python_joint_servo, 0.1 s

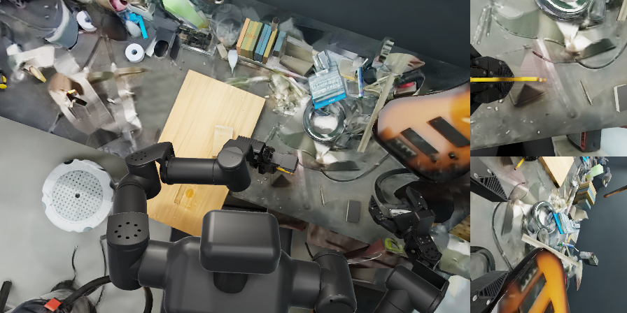R joints 50 -13 -58 -138 -22 37 57, 260 -441 185, 75 30 -59, 36 -93 -2, 108. L joints -41 16 -77 -114 -20 74 -66, 286 -101 42, -9 -38 -92, -98 18 3, 8. Camera 165 16 1408, 10 1 -99, 15 -99 0
right.servo_j([0.879, -0.225, -1.017, -2.415, -0.387, 0.646, 0.991])
right.gripper.move(0.108)
left.servo_j([-0.710, 0.284, -1.343, -1.998, -0.351, 1.287, -1.151])
left.gripper.move(0.008)

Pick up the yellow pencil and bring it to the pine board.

left.servo_j([-0.791, 0.417, -1.323, -2.124, -0.323, 1.227, -1.244])
left.gripper.move(0.000)
